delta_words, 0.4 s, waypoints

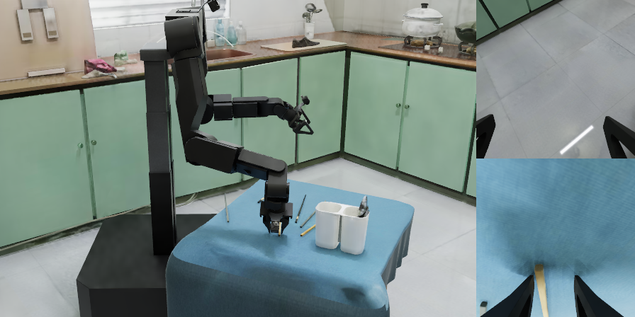R 122 839 1625, 1 97 25, -99 -2 11, 35. L 304 696 2301, 82 56 10, 2 15 -99, 99. Base. Camera 856, 0 34 94, 100 0 0

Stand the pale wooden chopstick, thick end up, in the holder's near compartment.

R right 3 down 4 tipaway 0 open 1 L right 0 tipaway 0 B500500499
